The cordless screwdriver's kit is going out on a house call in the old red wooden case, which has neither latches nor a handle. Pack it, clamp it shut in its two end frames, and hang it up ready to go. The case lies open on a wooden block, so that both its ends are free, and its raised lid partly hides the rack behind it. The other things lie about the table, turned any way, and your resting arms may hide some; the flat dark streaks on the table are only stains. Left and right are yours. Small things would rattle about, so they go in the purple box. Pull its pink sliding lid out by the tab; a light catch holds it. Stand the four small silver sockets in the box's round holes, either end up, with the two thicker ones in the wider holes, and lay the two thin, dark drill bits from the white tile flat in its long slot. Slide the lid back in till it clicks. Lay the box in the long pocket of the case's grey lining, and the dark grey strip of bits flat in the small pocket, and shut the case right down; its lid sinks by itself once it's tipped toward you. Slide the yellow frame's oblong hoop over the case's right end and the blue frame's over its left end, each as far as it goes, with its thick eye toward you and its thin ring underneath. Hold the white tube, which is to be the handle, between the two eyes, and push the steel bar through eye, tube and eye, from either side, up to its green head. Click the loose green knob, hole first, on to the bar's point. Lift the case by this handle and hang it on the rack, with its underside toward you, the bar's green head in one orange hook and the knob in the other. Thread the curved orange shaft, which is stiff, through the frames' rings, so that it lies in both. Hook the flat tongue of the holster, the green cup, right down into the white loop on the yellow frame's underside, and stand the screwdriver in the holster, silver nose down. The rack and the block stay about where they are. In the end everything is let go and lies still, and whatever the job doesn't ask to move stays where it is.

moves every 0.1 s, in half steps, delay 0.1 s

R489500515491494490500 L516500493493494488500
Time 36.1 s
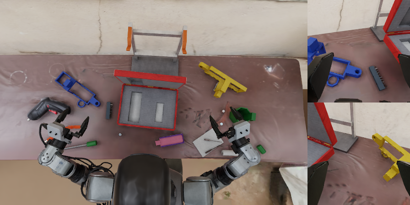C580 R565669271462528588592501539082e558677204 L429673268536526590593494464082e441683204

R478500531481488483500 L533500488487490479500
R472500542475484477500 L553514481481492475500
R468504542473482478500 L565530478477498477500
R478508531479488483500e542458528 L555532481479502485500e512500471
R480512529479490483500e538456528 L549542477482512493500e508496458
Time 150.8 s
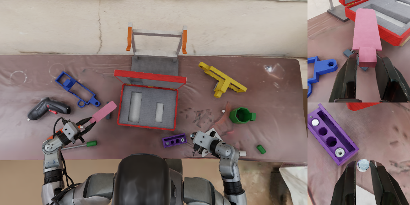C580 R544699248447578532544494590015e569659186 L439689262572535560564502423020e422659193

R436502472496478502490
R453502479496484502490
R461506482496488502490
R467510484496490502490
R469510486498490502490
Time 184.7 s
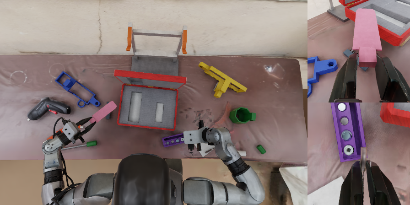C580 R538700248455589500491495599005e578649206 L439689262572535560564502423020e422659193

R437492482494486506496
R433490484496484508496
R453496483496488504496
R463504482496490502496
R467506486496490502496e495508524
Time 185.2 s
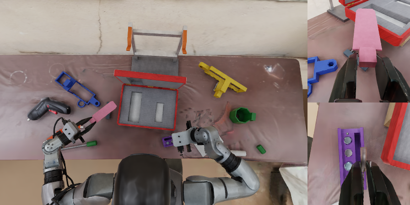C580 R526698246451587494481496598005e577653212 L439689262572535560564502423020e422659193

R469508488498490502496e493508522
R475508487498492502496
R481506489
R490508497
R494512500
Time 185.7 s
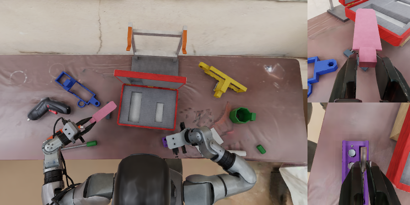C580 R521699244451586490476498597005e576655216 L439689262572535560564502423020e422659193

R494516502
R494516502
R494512500
R496506500
R496502500
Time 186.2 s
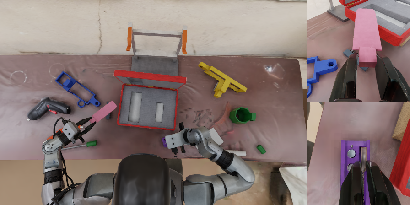C580 R521702244451587490476498597005e575656216 L439689262572535560564502423020e422659193

R496500500
R496500500
R494500500
R494498500
R496498500
R496498500
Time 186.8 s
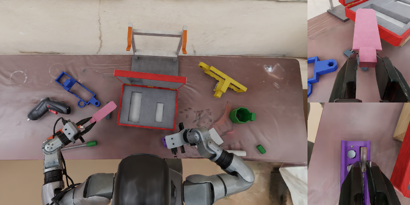C580 R520703244451587489476498597005e575656216 L439689262572535560564502423020e422659193

R496498500
R496498500
R496498500
R496498500
R496498500
R496498500
R496498500
R496498500
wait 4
R500506502
R500512502
R502514504
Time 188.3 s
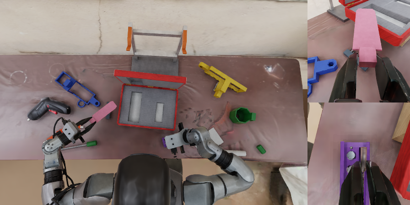C580 R520703244451586490475497597005e575657216 L439689262572535560564502423020e422659193

R502514502
R502516502
R500512500
R500514500
R500514498
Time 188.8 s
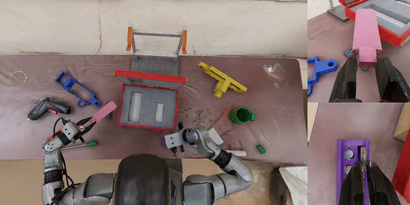C580 R520706245451586490475497597005e574658216 L439689262572535560564502423020e422659193

R500512500
R502508498
R500504498
hold
hold
